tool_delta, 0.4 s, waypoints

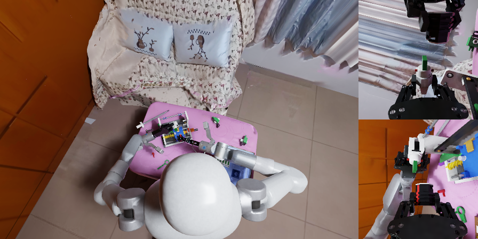R -3 1043 291, -82 42 38, 45 89 -2, 35. L -59 1051 381, 90 -20 38, 26 96 -10, 28. Camera 1262, -1 93 37, 100 2 0

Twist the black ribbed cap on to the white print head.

R507486505509499508465 L501500500500500500472
